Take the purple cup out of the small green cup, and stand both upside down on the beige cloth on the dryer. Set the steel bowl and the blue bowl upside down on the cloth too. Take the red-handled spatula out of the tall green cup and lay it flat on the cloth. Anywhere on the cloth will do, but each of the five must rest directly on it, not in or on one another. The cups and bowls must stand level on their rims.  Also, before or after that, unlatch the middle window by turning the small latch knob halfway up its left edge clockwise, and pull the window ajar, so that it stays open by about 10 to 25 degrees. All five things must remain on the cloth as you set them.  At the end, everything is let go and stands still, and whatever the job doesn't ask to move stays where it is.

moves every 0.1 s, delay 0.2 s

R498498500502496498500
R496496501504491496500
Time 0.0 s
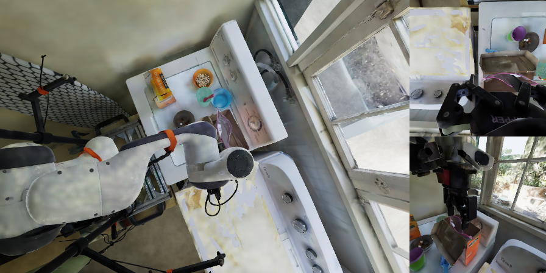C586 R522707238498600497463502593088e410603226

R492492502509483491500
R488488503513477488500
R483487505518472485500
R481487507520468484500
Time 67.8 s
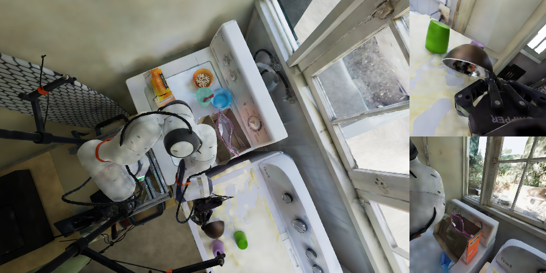C586 R500774144510526404414454478009e480661268

R497496497
R498496497
R498496497
R498496497
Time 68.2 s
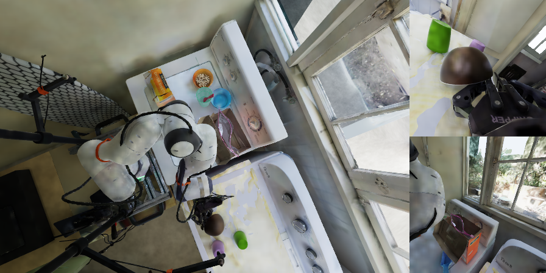C586 R500775144510526404414454478014e481662268

R498496498
R498498499
R497503500502502496500
R497507501504503492500
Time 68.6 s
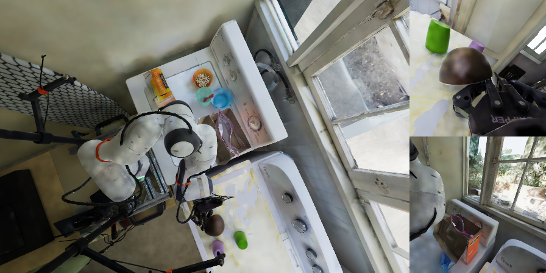C586 R500774143510526404414454479014e481662268

R497511500506505488500
R498514500507506484500
R500516500508506482500
R502518500508506482500
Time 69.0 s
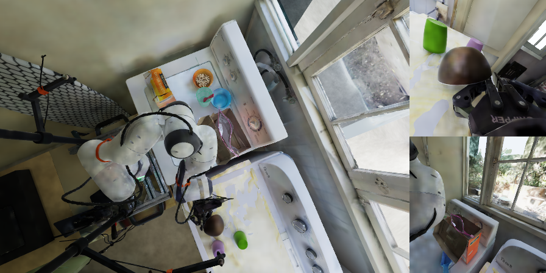C586 R498776143508528404411459480014e481662267

R504519500508505482500
R504521501508505482500
R504522501509504481500
R504522502509504481500
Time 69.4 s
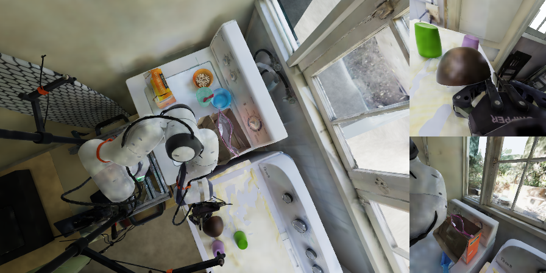C586 R497779143506534406405474485014e483662264

R504521502508504482500
R504520502507504484500
R503516510505502488500
R501512517504501492500e499495498
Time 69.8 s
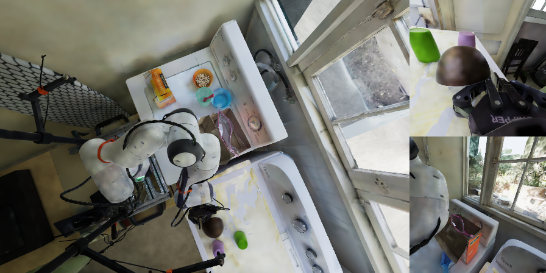C586 R496784142507540409401492489014e484662261

R500508525503499495500e495491505
R498505530502499496500
R496500532501499496500
R493499536501500496500
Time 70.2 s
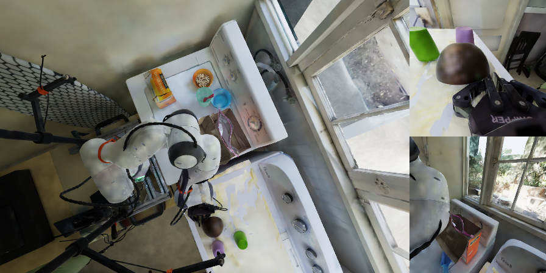C586 R496787145507542410401496490014e484662260

R494499530500500496500
R495499523500499497500
R497499516
R497499511
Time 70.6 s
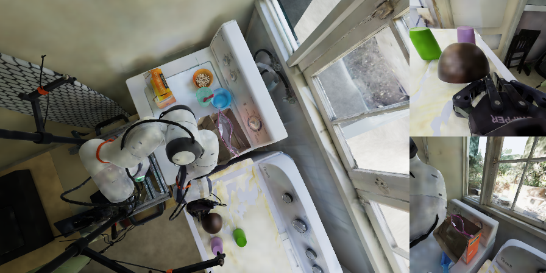C586 R495787151508543410400498490014e483660263

R498498509
R499498508
R499498507
R500499505
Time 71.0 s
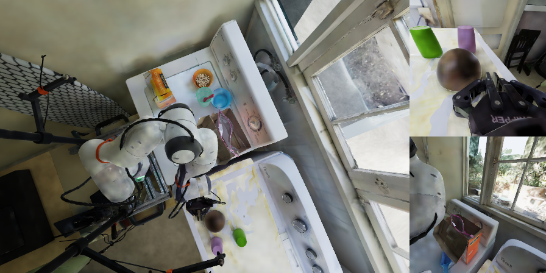C586 R494787152508543410401498490014e482659264

R501499503
hold
R501499499
R501499498
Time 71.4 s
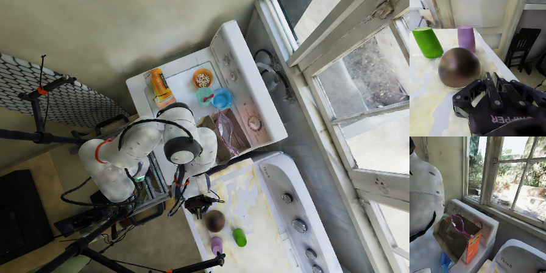C586 R494787154509543410400500490014e481658264

R501499498
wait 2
R500490505
R499480511
R500460516501502497500
R500442519502505495500
R501442518506514486528
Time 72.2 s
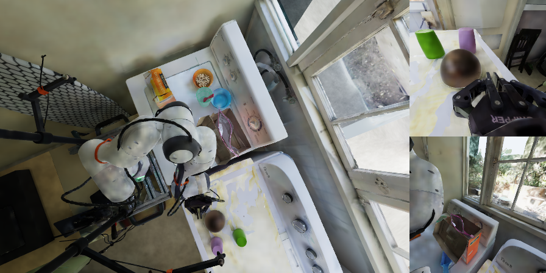C586 R495785155510542410401501489014e479655265

R501449518511521479528
R503456518513525474525
R505458518514527471516
R508458523514528470508e450431451
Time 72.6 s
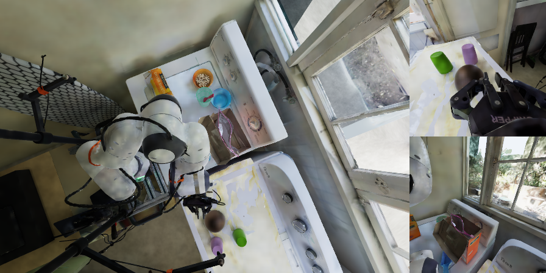C586 R497768160506545411402522504034e469637263

R511457529514529469500e444435449
R512458541514529468500
R513458551514530468500
R512458567514528470500
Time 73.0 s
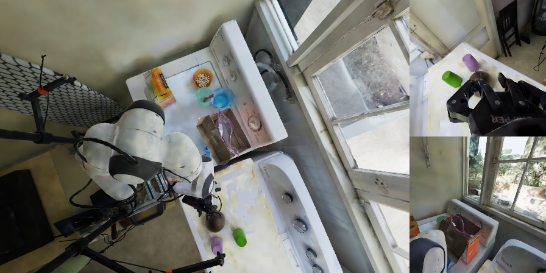C586 R501757165499552415416546529042e458622254

R511459578514526472500
R507460586514522475500
R503462589514520477500
R500464590514517478500
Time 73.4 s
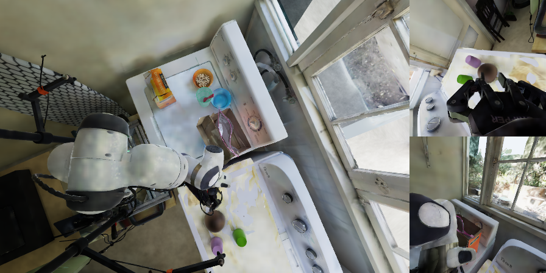C586 R507745183495561421445565553042e441610241

R498464590514515479500
R496465590513512479500
R495466590513511479500
R493468590513509479500
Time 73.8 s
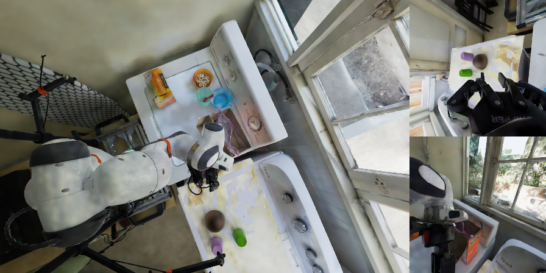C586 R508734209499569428470568567042e429605227

R492471591513508479500
R492476591514506479500e485499496
R492480592514505478500e489498505
R491488592515505478500
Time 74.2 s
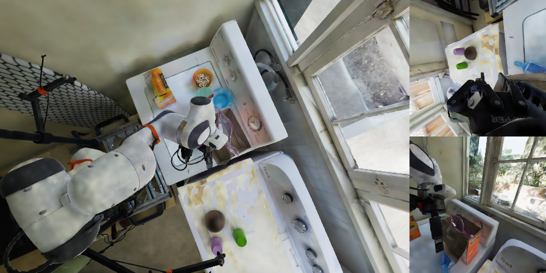C586 R506725237511576437491564576042e422604219

R492495594516504478500
R491503596517503479500
R491508597518502480500
R491515598519502481500
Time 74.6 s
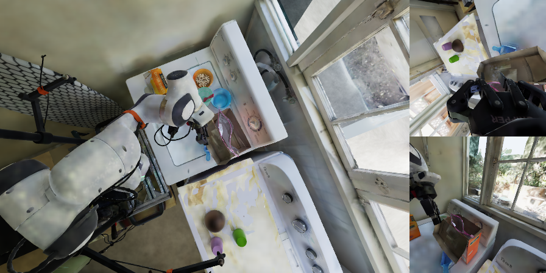C586 R504720264530579447509553584042e419604221

R494518598519502482500
R498523598520501483500
R500526598521501483500
R503531592521501486500
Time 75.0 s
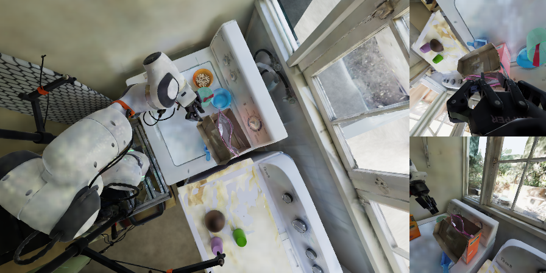C586 R499722291546581463520532593042e420603228

R505535586521502489500
R514539565516501493500
R522542546511501496500
R525538527505500498500
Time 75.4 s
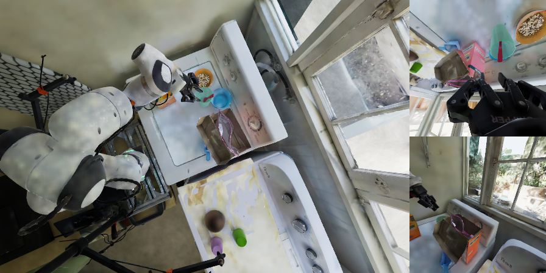C586 R497729315558579480524507597042e422604241

R526533515
R521523510
R515515510
R511509511
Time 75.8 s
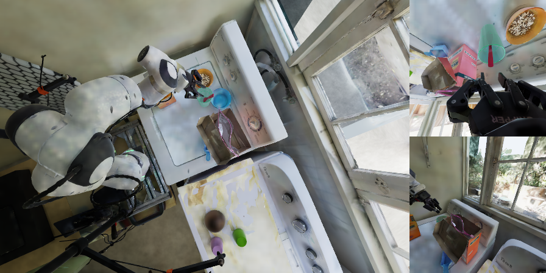C586 R501738320560578484525501597042e425607253

R508506511
R508506510
R507506508
R505506505
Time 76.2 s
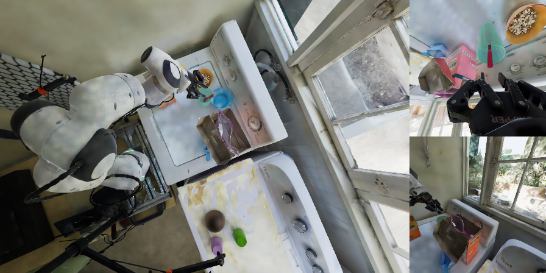C586 R503739321560578484525500597042e426608255

R503504503
R501501501
hold
R499498499
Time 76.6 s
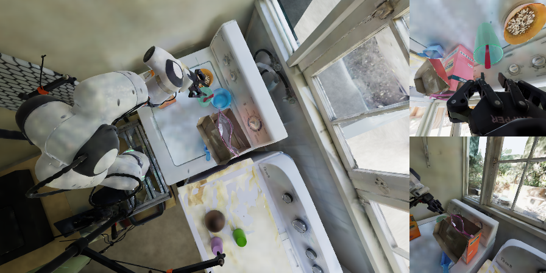C586 R505741323560579485525500597042e427609258

R499498499
R499498499
R499498499
R499498499
R499498499
R499498499
R499498499
R499498499
R499499498
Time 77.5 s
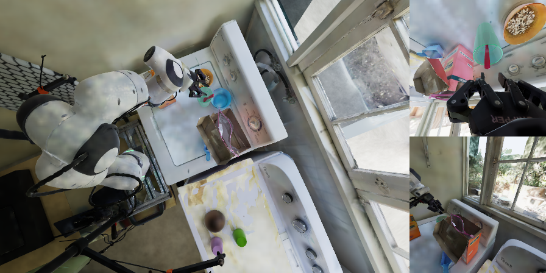C586 R505741323560578485524500597042e427609258

R499500498
R498501498
R498501498
R498501498
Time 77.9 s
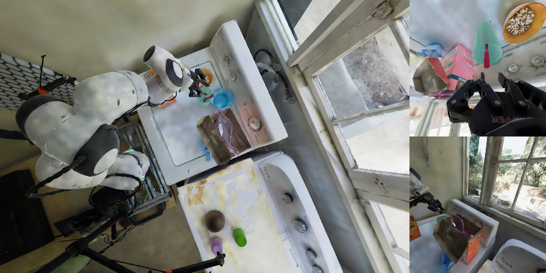C586 R505741323560579485524500597042e427609257

R498501498
R499500498
hold
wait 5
R506509498
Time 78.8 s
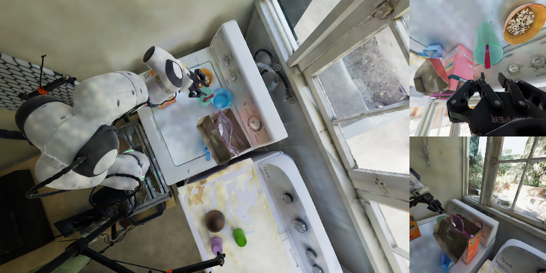C586 R505741323560579485524500597042e427609257

R512517497
R520528496500501500500
R526537496
R527539499
R528538503501502499500
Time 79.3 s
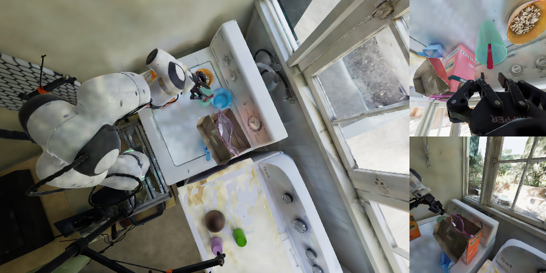C586 R507744320559579485524501597042e428610259

R523531507
R520525509501502498500
R514518510502501498500
R510512510502501498500
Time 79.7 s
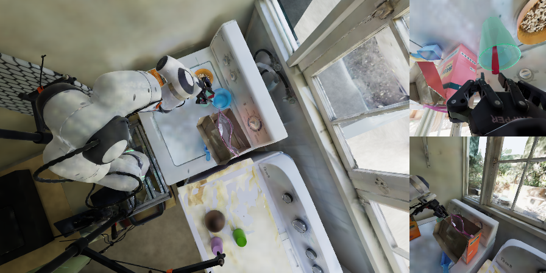C586 R513753317558580483525502597042e432613265

R508509510502501498500
R507507509
R506506509
R506507508
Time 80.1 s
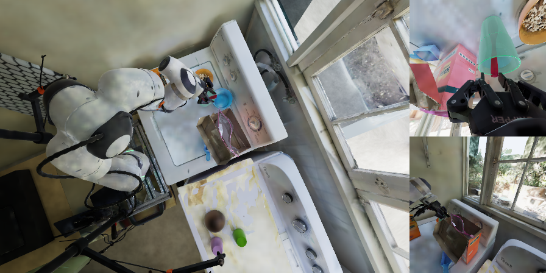C586 R514754318558579483526502597042e434615268

R505506507502500499460
R503506505501500499460
R500506503501500500461
R497506502500500501470
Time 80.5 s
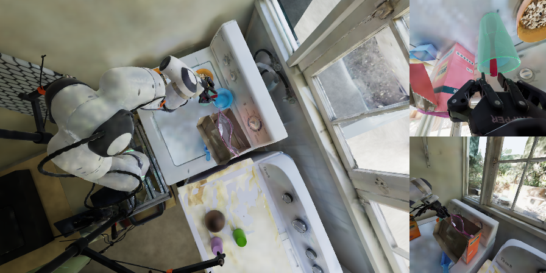C586 R516755319560578483526501597034e434616269

R495506501500500501479
R495506501500500501488
R495505500
R495504500
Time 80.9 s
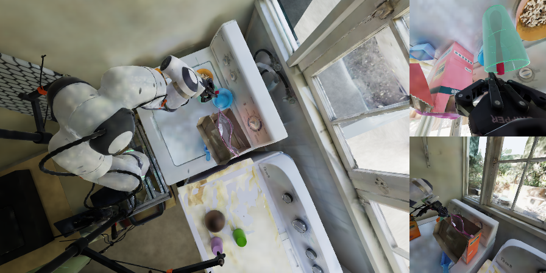C586 R517755320560578484526500597001e434616270

R495503500
R496501500
R497498500
R498496500
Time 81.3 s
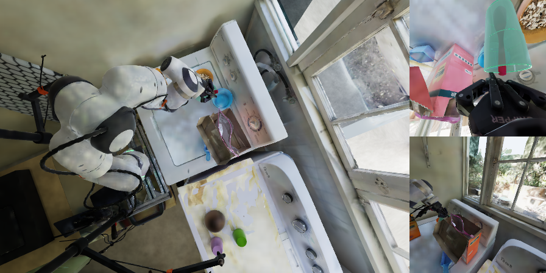C586 R516757320560579484526500597000e435617271

R499496500
R499496500
R499496500
R499496499
R499496499
R500497498
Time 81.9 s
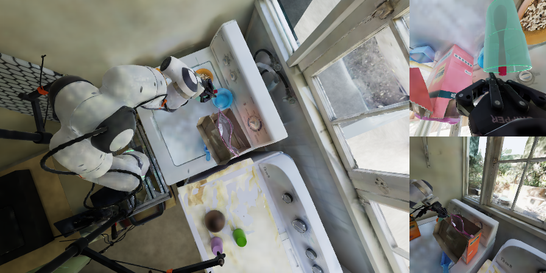C586 R516757320559579484526500597000e435617271

R500497497
R500498497
R500499496
R500499497
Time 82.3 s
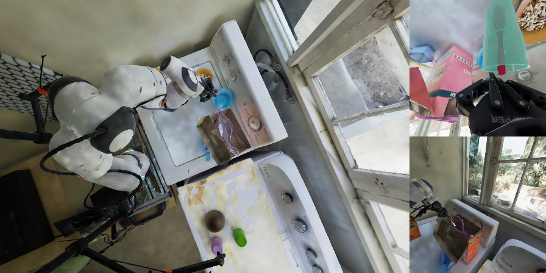C586 R516756321560579484526500597000e434617271

R499500498
hold
hold
hold
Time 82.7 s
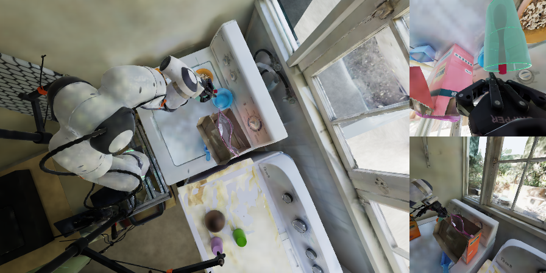C586 R516756320560579484526500597000e434616270

hold
R498499501
R496499501
R493498501
R490497502
R488496502
R487495502
R487495502
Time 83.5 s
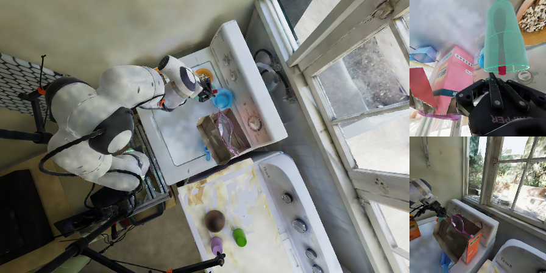C586 R514756320560579484526500597000e433616270

R487495502
R486496502
R486497502
R487497502
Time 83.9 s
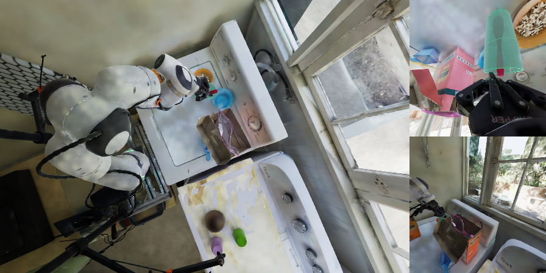C586 R510754321560579484526501597000e432615269

R487498502
R489498502
R490498502
R492499502
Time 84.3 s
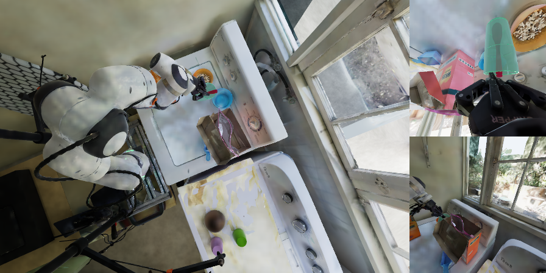C586 R506754322560579484526501597000e430614267

R494499502
R497497501
R499494501
R497487501
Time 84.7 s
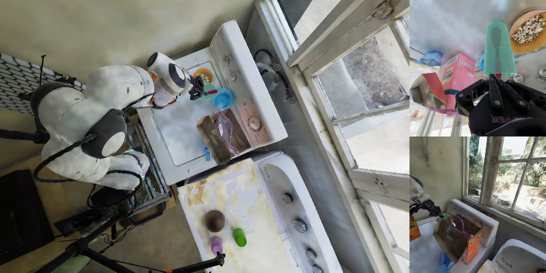C586 R504753322560579483526501597000e429613266

R495482502
R490476502500500500526
R487473501500499501526
R487475500500498501523
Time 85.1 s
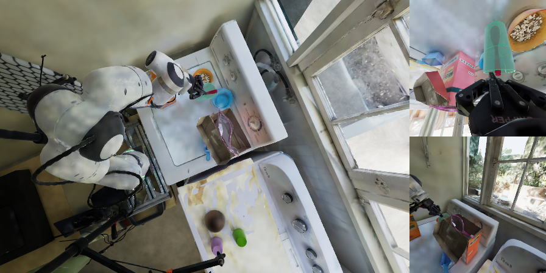C586 R503749323560578483528500596002e428611264

R487478500499498501515
R492486499499498501506
R495492499
R498497499
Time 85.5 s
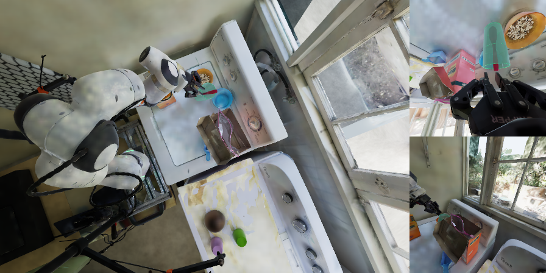C586 R499743323560578484528499596026e426609258

hold
hold
R502500502
R502499502
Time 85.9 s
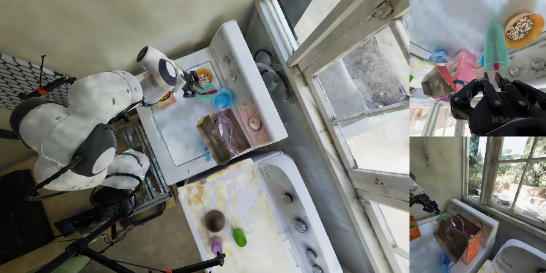C586 R498742322560578484528499596026e425608257

R502499502
R502499502
R502499502
R502500502
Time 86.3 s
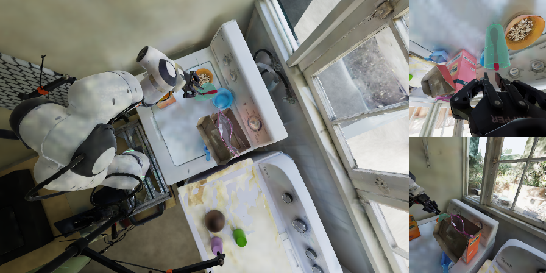C586 R498742322559579484526500596026e425608257

R502500502
R502500502
R502500501
hold
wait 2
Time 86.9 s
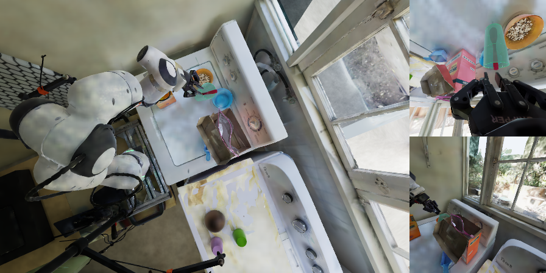C586 R498742323560579484526500597026e426608257

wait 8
R503502506501499506500
R505503510502498512500
R510503517503497518500
R514502522504497522500
R517501526505496524500
R517502530505496525500
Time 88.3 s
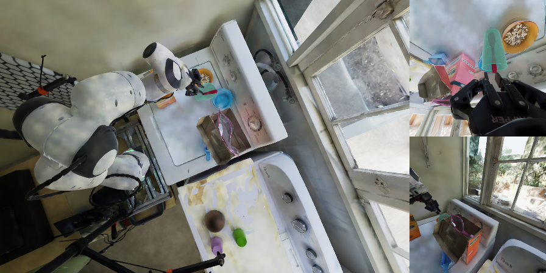C586 R499742325549586485525502597026e427609257

R518507532505495525500
R518513534505495525500
R516528525502496518500
R513541517500497512500
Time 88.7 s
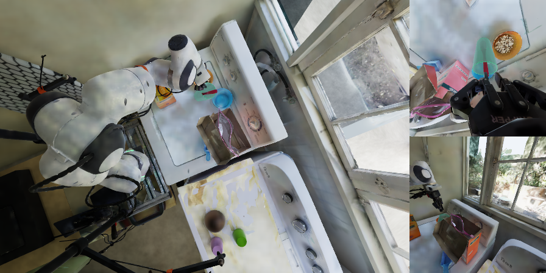C586 R504742332523597493521502598026e431611260

R507547509499499506500
R504547505499499503500
R503536504
R503526503
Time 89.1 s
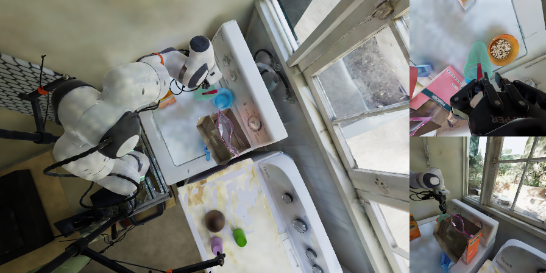C586 R508752336511599495518503598026e438617268

R503513503
R503505504
R502500504
R501498503
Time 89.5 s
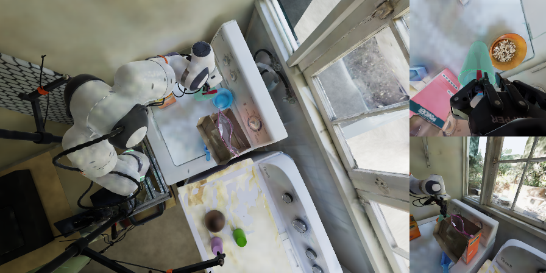C586 R508761336510599494517504598026e441621273

R500499503500501500474
R500499502500501500474
R500500501500501500477
R500500500500501500486
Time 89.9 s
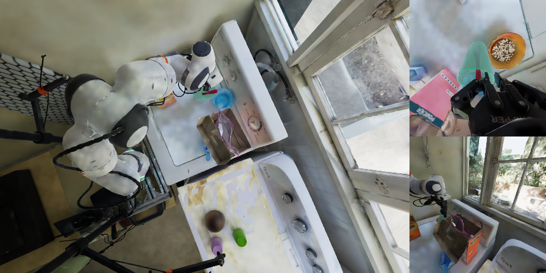C586 R508761337510599495517503598018e441621273

R500500500500501500494
R499500500500501500494
R499500500500501500494
hold
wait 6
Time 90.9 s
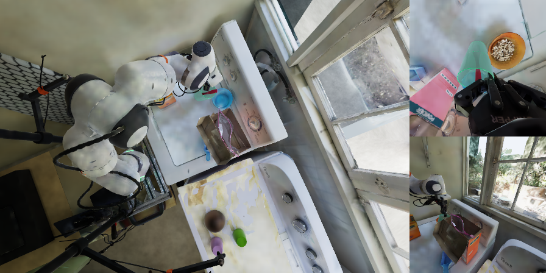C586 R509761337510599495518503598006e441621273

hold
R498496497499500496494
R497491495499500491494
R496490491497499486494
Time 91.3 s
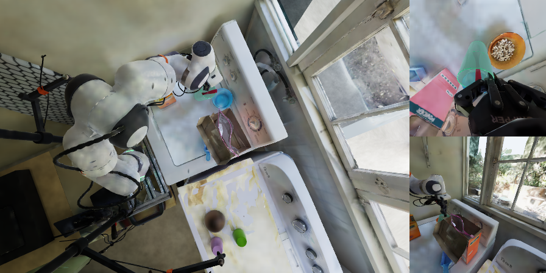C586 R508761337510599495519503598006e441621274

R493489487497499482494
R490490484497499481494
R489491483498499482494
R490493484499499485494
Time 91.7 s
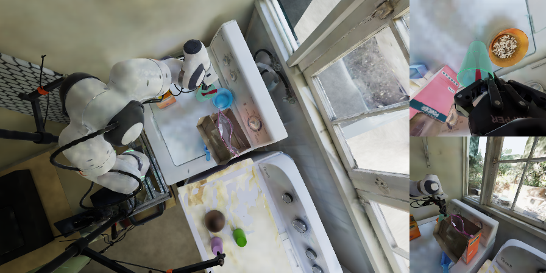C586 R508760337525596491520504598006e437620275

R492494485499499487494
R494494487500498489494
R495495489500498491494
R496497491500498493494
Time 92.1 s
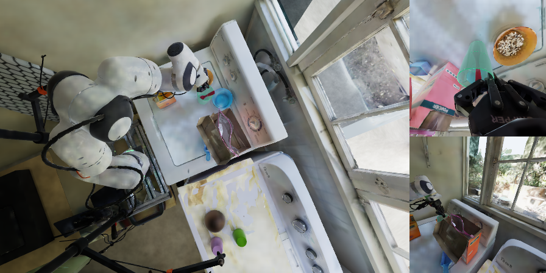C586 R506760334538592489521504598006e431619276

R496500492500498494494
R498502494500498496494
R499504495500498497494
R500503496
